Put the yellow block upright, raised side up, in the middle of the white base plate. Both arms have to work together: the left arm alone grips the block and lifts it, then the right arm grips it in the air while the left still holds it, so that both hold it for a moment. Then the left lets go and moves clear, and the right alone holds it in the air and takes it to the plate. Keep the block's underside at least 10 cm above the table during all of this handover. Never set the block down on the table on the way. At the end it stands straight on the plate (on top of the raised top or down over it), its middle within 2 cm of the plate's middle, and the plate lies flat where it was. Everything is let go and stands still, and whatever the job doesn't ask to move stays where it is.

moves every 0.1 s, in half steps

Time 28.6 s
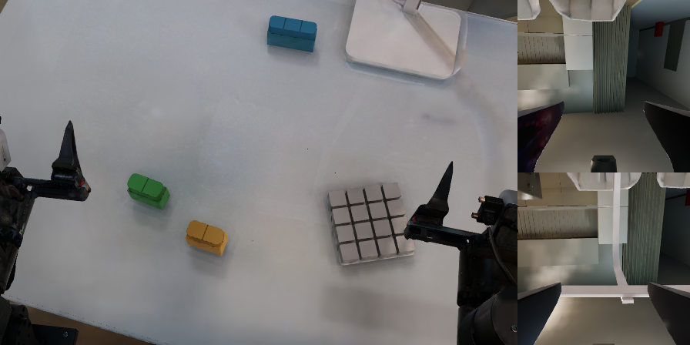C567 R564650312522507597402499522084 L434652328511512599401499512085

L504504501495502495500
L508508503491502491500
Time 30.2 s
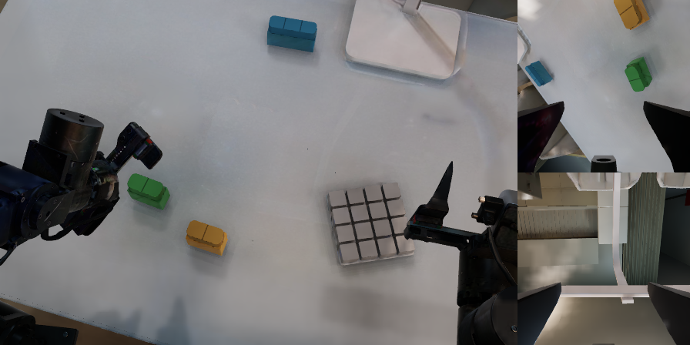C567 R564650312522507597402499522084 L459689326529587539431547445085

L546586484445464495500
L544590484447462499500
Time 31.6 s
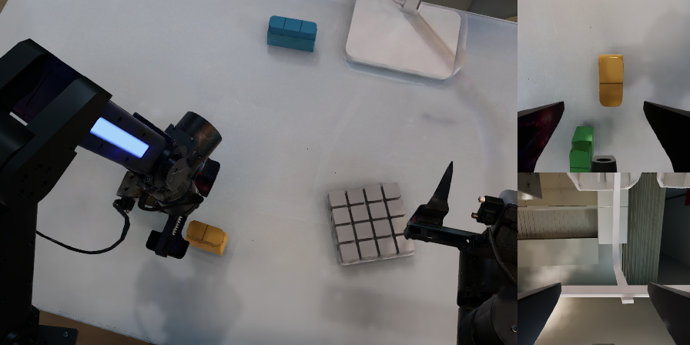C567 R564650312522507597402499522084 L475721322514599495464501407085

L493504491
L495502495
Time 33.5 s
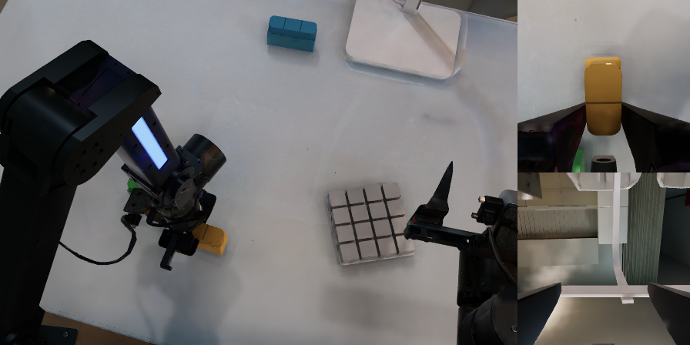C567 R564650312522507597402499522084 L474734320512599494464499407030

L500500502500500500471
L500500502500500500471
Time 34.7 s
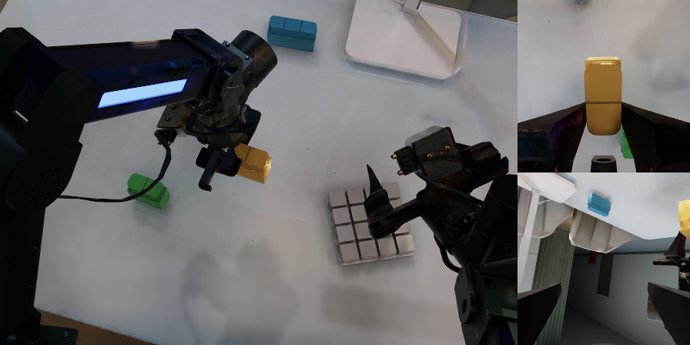C567 R542668325467547582411515456084 L494698340513599496461501408030

R425568539487432494500 L544480538495502505490
R421566541490432499500 L528492524
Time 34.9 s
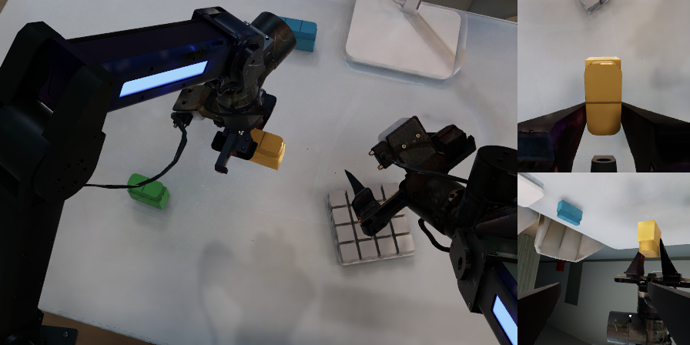C567 R535675328451552570423511437084 L498696344512599494461500408030

R417568540495434505500 L511498509
R416574538495436511500 L505498503
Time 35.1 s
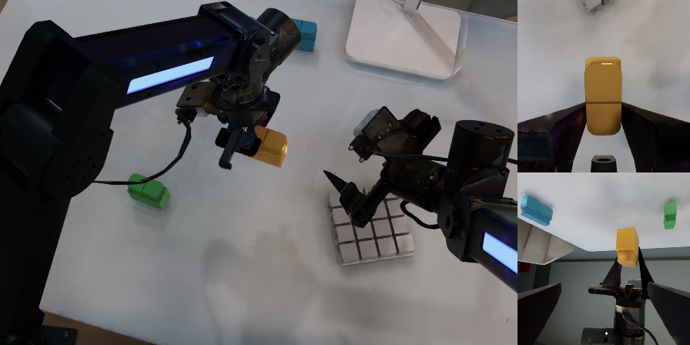C567 R527683333437553557437507423084 L499696345512599494461499408030

R425570528496446513500
R434562521498454514500
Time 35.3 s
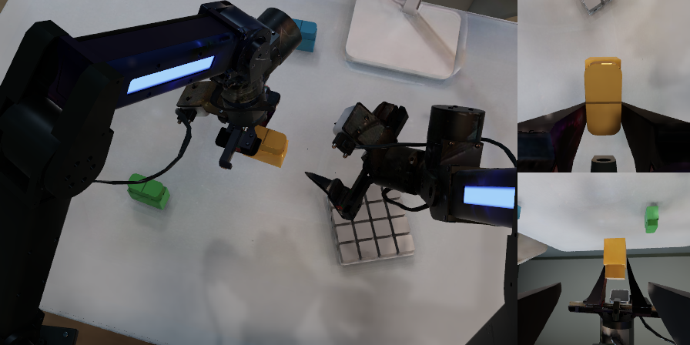C567 R521689336426551544450504413084 L499696345512599493461498408030

R451544511500466514500
R466530503500476512500
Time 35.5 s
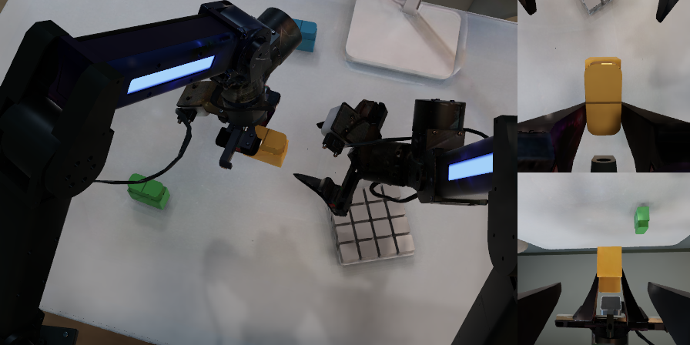C567 R517693337421548537458502409084 L499696345512599493461498408030

R481514497499488508500
R491506493499494504500
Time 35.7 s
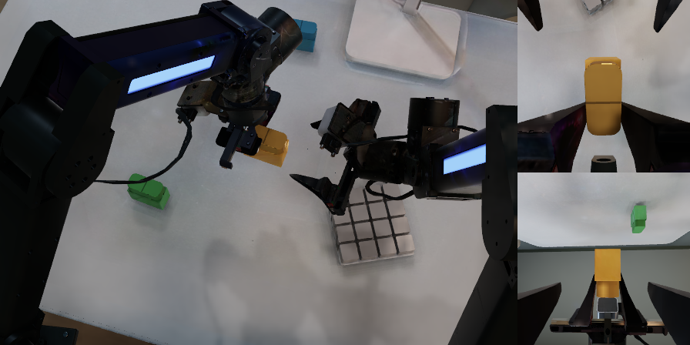C567 R516694338419547535461502408084 L499696345512599493461499408030

R495502493
R497504492
R497504492
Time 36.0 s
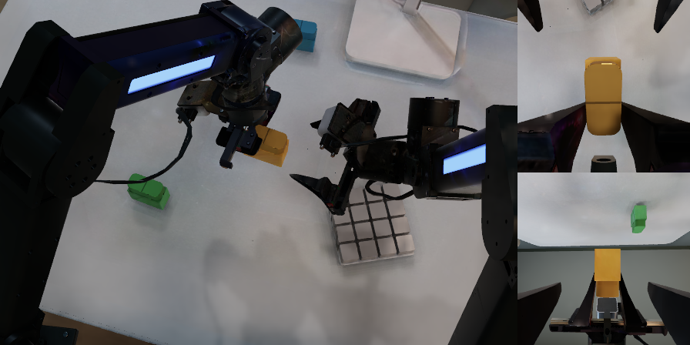C567 R515694338419547535461502408084 L499696345512599493461499408030

R497504492
R497502494
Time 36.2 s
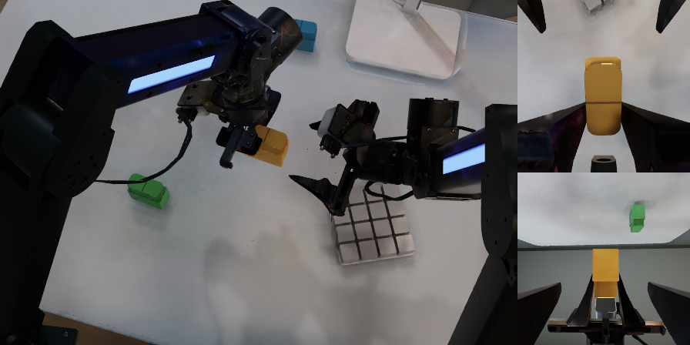C567 R515694337418547534462501408084 L499696345512599493461499408030

R499502496
hold
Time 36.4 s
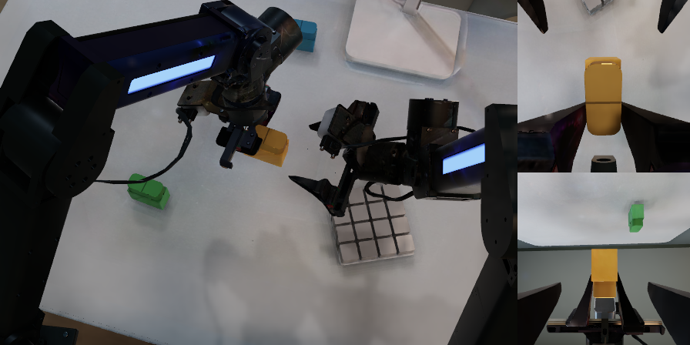C567 R515694337418546534462501408084 L499696345512599493461499408030

hold
hold
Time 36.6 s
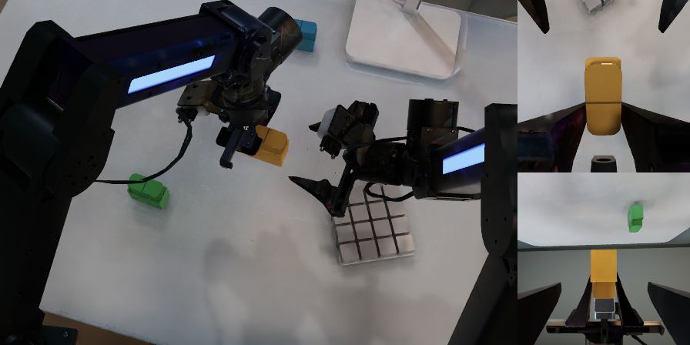C567 R515695337418546534462501407084 L499696345512599493461499408030

hold
R492504503
R485506506
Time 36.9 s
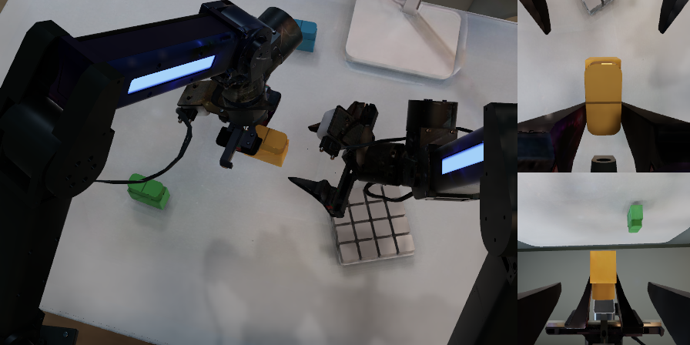C567 R514695337418546533463500407084 L499696345512599493461499408030

R470512514502500500492
R461518522502502500492
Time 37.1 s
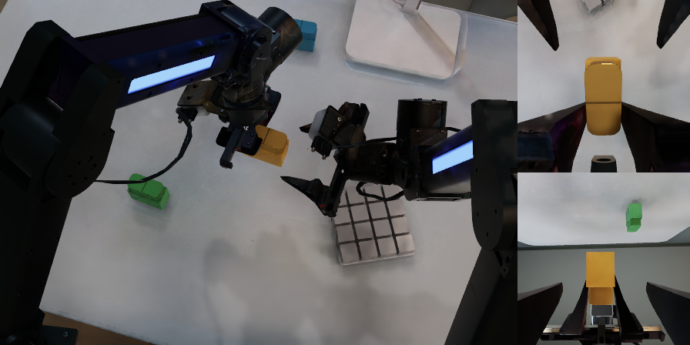C567 R511696338417546532464500407080 L499696345512599493461499408030

R463520523502504500484
R469516522502504498488
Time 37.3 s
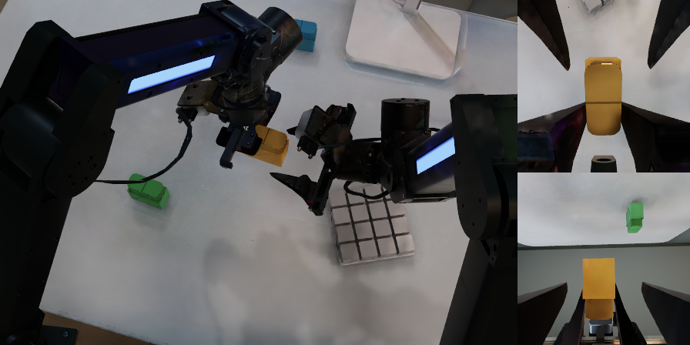C567 R507698339417546533464500407070 L499696345512599493461499408030

R478510519502504498483
R486508514502504498488
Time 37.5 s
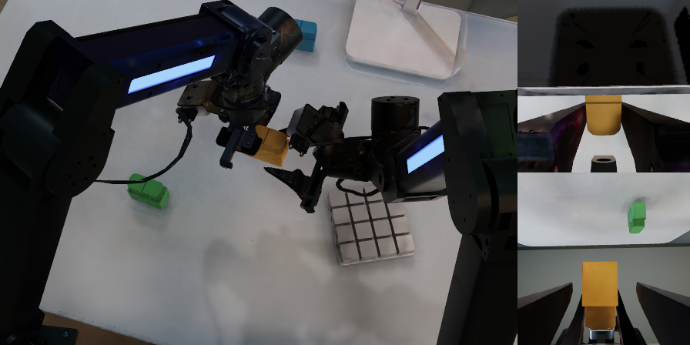C567 R505699340417546533463501407059 L499696345512599493461499408030

R495504509500504498460
R499502508500502498460
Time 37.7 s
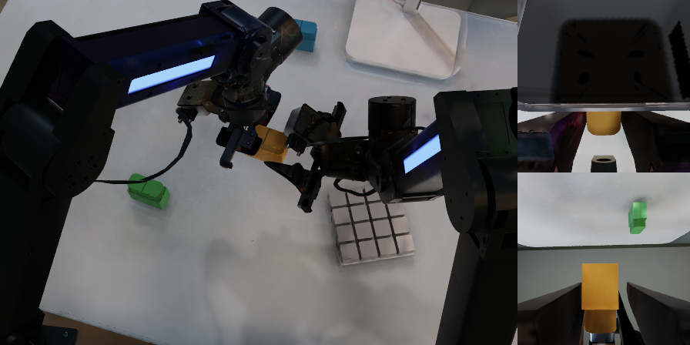C567 R504700341418546533463501407036 L499696345512599493461498408030

R503502506500502498460
R500502502500502500471
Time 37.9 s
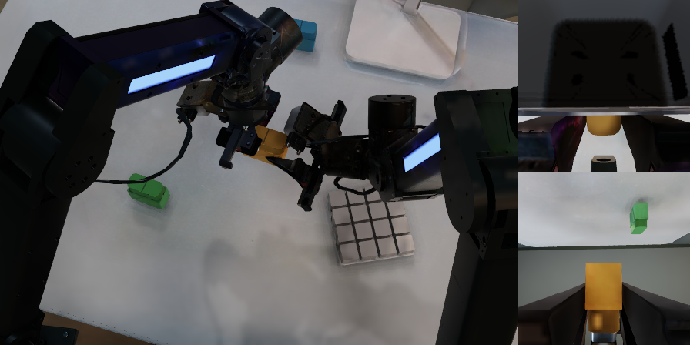C567 R504700341418546533463501407031 L499696345511599493461498408030

R500502502500502500471
R500502502500502500471
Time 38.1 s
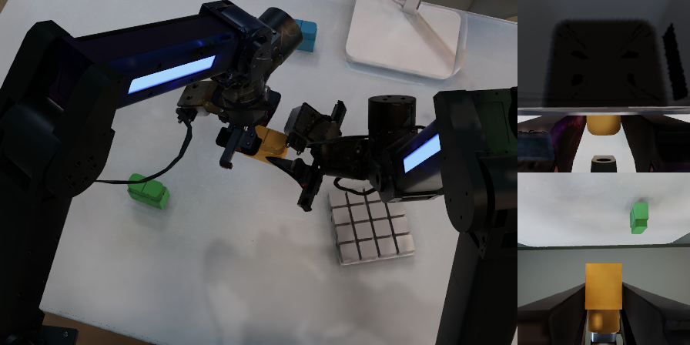C567 R504700341418546534463501407031 L499696345511599493461498408030

hold
hold
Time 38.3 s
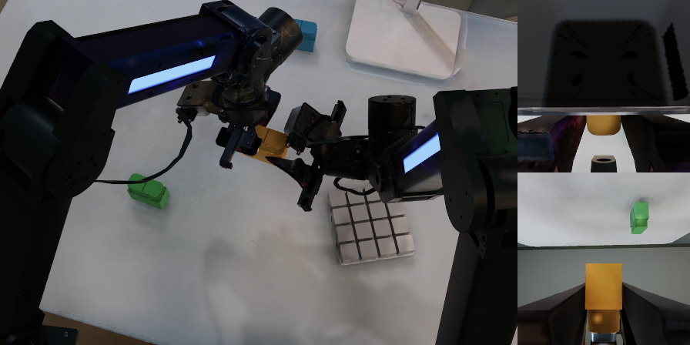C567 R504700341418546534463501407031 L499696345511599493461498408030

hold
hold
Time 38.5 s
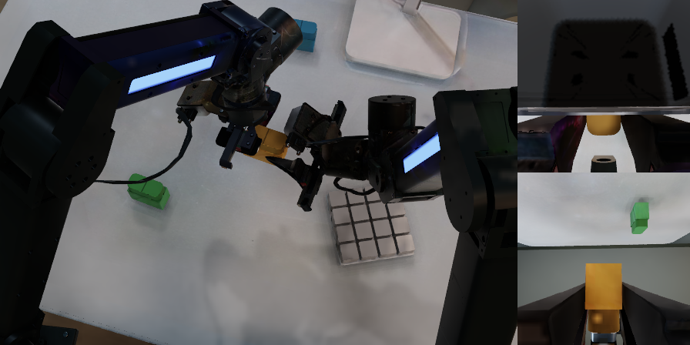C567 R504700341418546534463501407031 L499696345511599493460498408030

L500500500500500498517
L500500500500500498517
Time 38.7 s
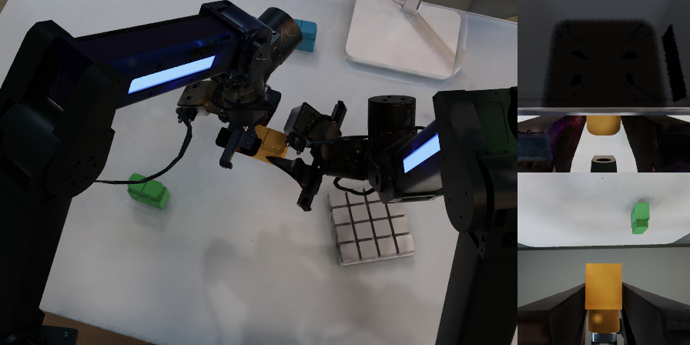C567 R505700341418546534462501408031 L499696345512599494460499408038

L500500498500500498514
hold
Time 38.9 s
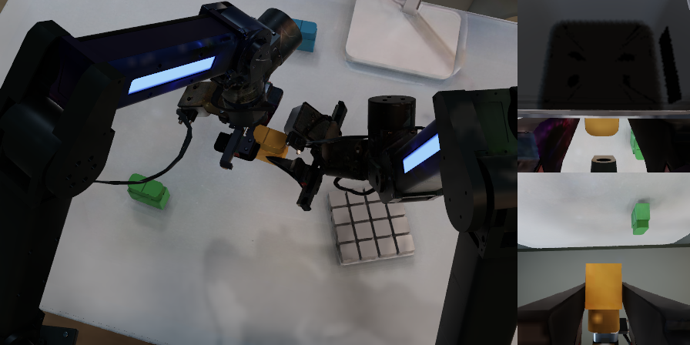C567 R505700341418546534462501408031 L499697345512599493460499408046

hold
hold
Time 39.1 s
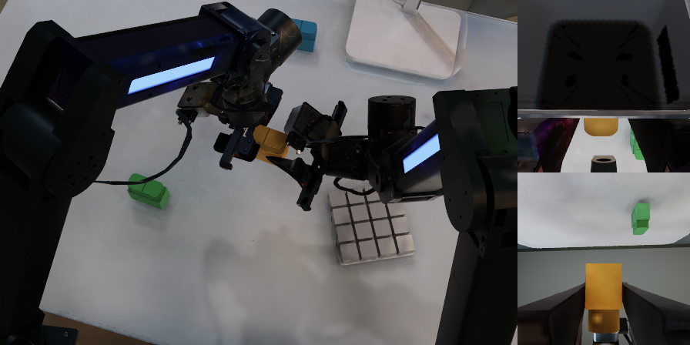C567 R505700341418546534462501408031 L499696345512599493460499408046

hold
L498486500500500500538
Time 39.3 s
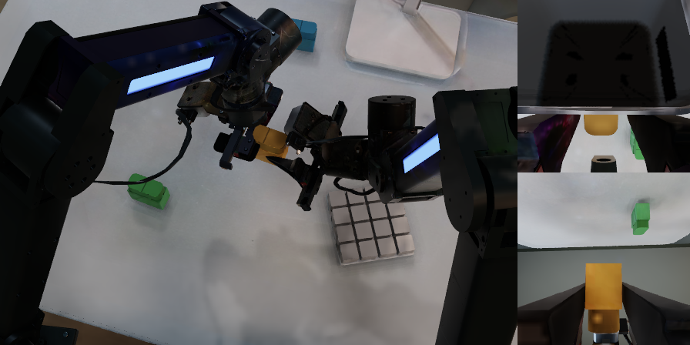C567 R505700341418546534462501408031 L499696344512599493460499408046

L496474501500500500538
L482448500500500502523
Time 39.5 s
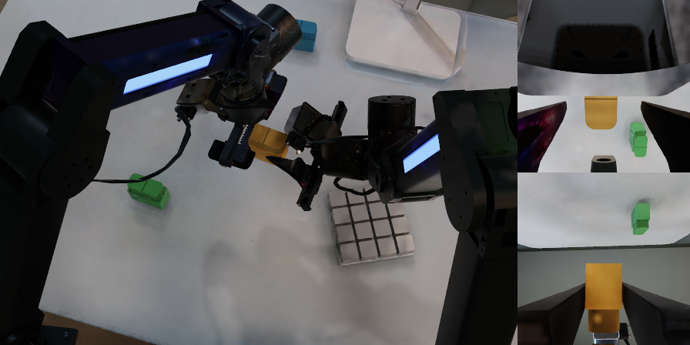C567 R505700341418546534462501408031 L499693344512599494461499408081

L469428498498500502505
R513498494 L439412496
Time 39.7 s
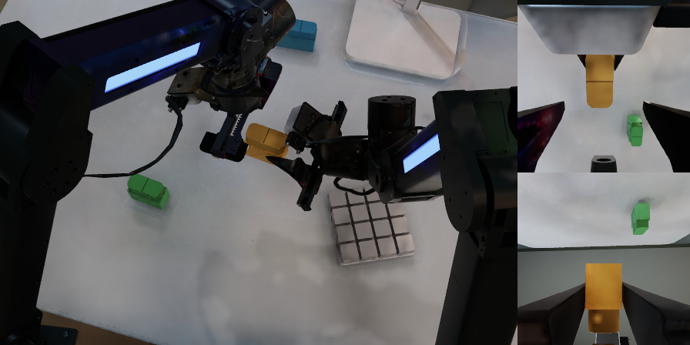C567 R505700341418546534462501408031 L497687345512599494461499408083

R529498490 L416406491
R562498479500496500490 L412422488
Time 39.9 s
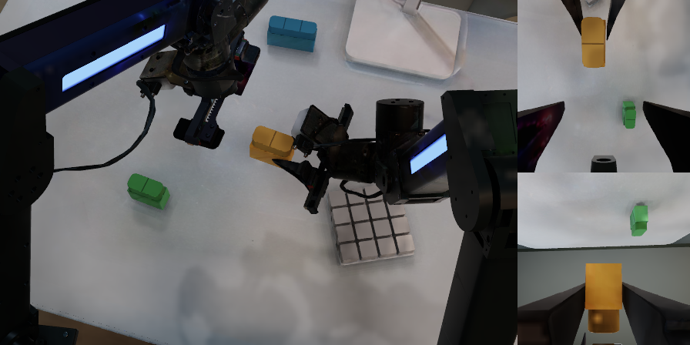C567 R509700340418546534462501407031 L488676345513599495462500407083

R585496472502490500490 L419440485
R611498458500478500490 L442466488
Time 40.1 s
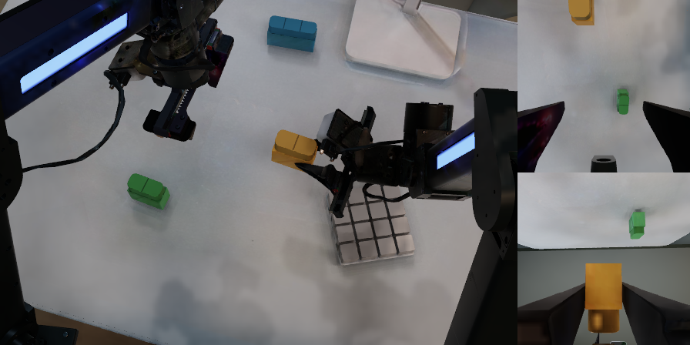C567 R518700338417546532465502406031 L480670344512599494463499407083

R626500446500466498490 L462478491
R626510434498454500490 L483492494
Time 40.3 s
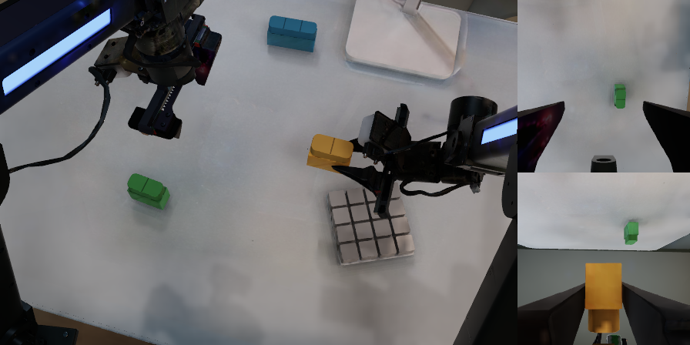C567 R532700336415547525474503403030 L477669344512599494462499408083

R616516421494444501490 L493498495
R587546427496438501490
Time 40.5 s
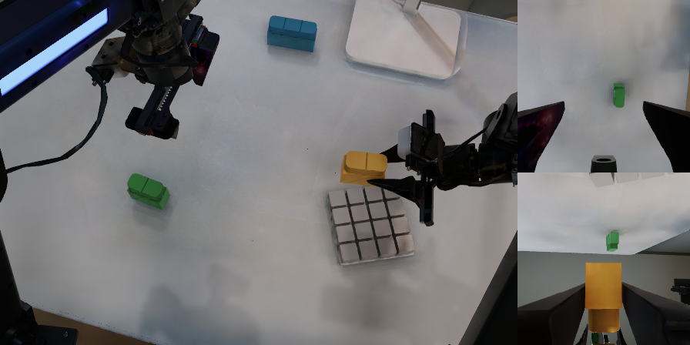C567 R544704332413548510490503401030 L477669343512599493462498408083

R564576437496436501490
R530594453494456503490
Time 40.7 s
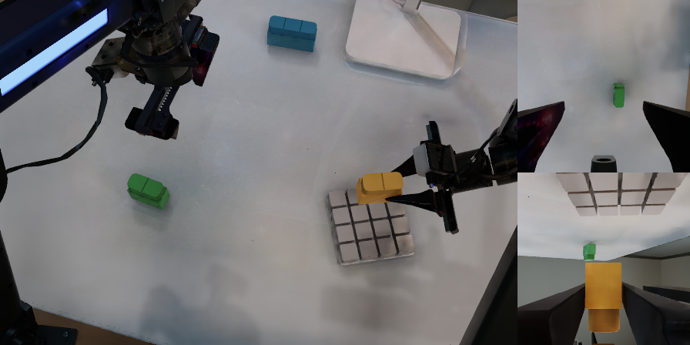C567 R549713328412548495508503400030 L477669343512599493462498408083

R510592468494478503490
R502564482494494503490
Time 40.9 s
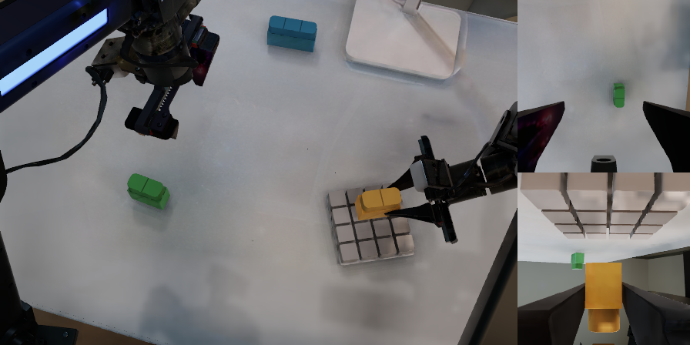C567 R550722326412547490513503401030 L477669343512599493461498408083

R500544488
R501518492
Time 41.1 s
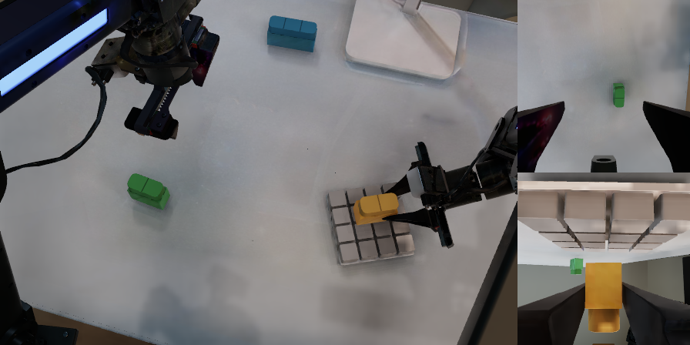C567 R550725326412547490513503401030 L477669343512599493461498408083

R501504490
R501494490494498501490
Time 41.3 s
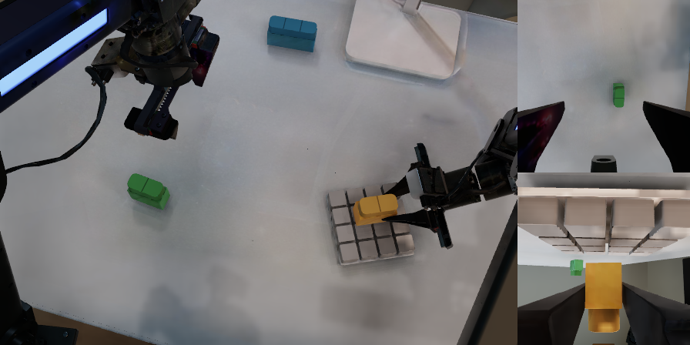C567 R550726326412547490513504401030 L477669343512599493461498408083

R499494490494498501490
R499494490494498501490
R499494490494498501490
R499494490494500501490
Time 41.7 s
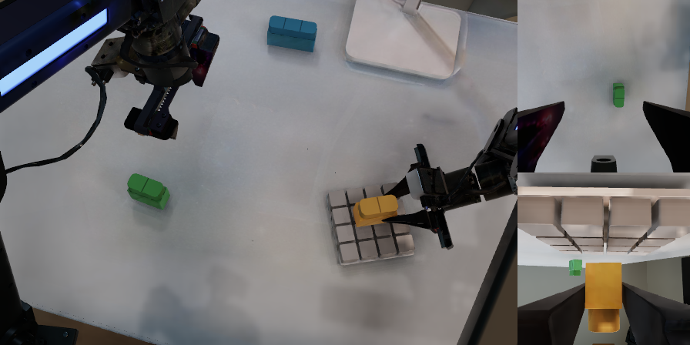C567 R550726325412547489514503401030 L477669343512599493461498408083

R499496494
hold
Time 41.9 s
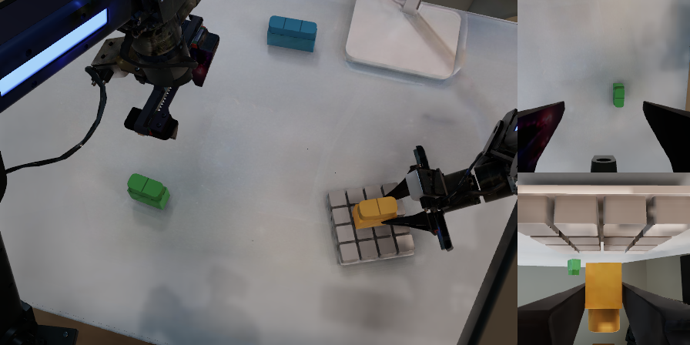C567 R550726324412547488514502401030 L477669343512599493461498408083

hold
hold
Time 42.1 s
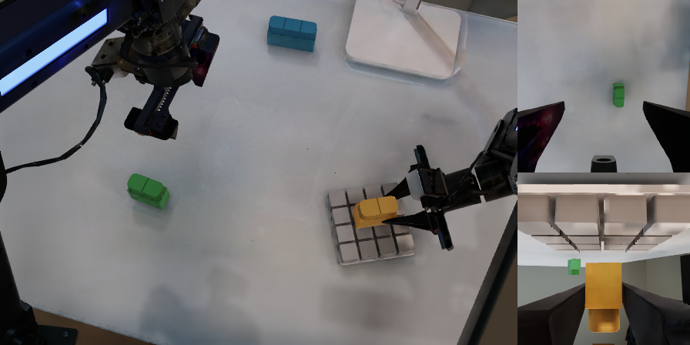C567 R550726324412547489514502401030 L477669343512599493461498408083

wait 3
R500510502
R503518504
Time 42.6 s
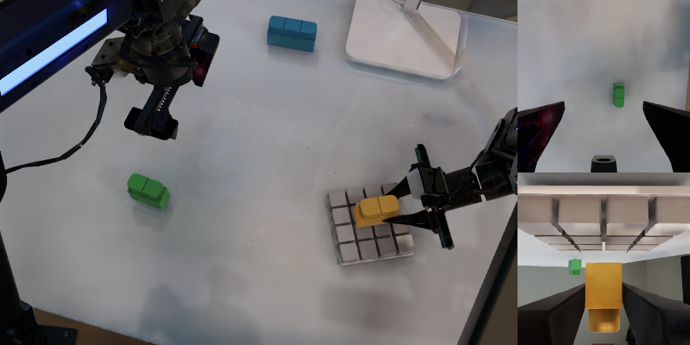C567 R550726325412547489514502401030 L477669343512599493461498408083

R502526502
R500530498
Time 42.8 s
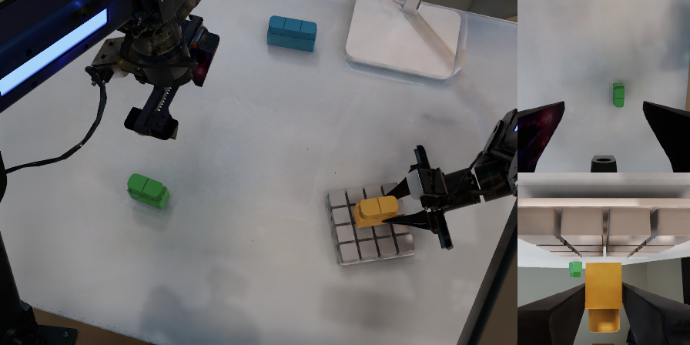C567 R550728325412547489514502401030 L477669343512599493461498408083

R500526498
R500524498
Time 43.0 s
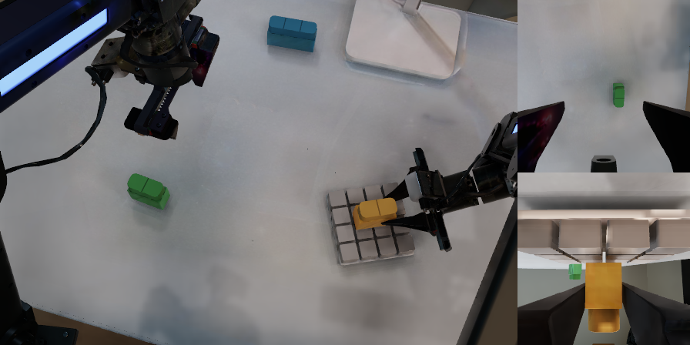C567 R550730325412547489514501401030 L477669343512599493461498408083

R500518498
R498514498
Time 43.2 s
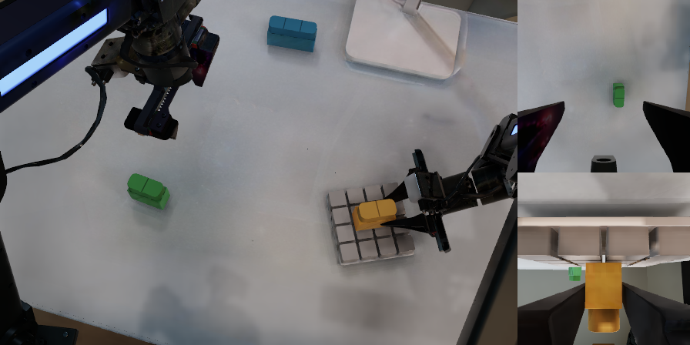C567 R550731325412547489514501401030 L477669343512599493461498408083

R498510500502500502517
R498508500502500502517
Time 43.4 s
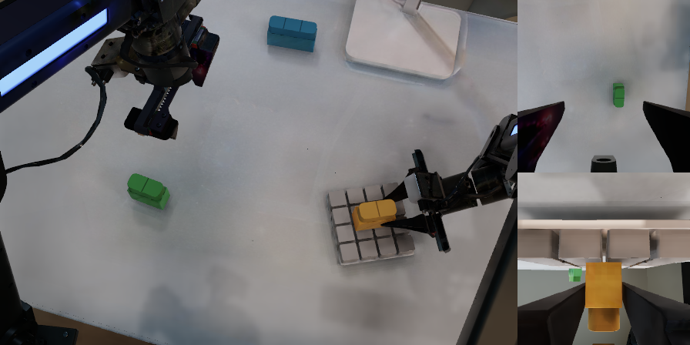C567 R550732325412547489514501401032 L477669343512599493461498408083

R498506498500500502514
R498506498
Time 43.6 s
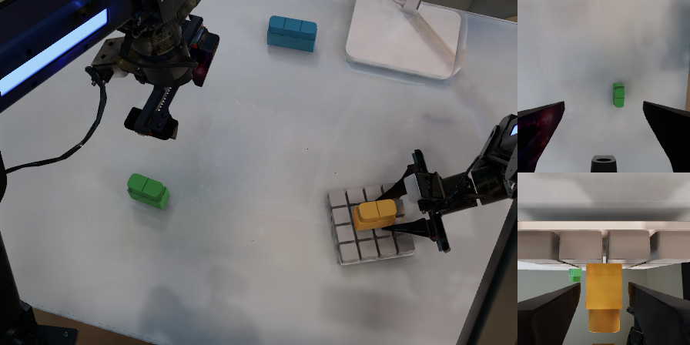C567 R550732325412547489514501401045 L477669343512599493461498408083

R498506498
hold
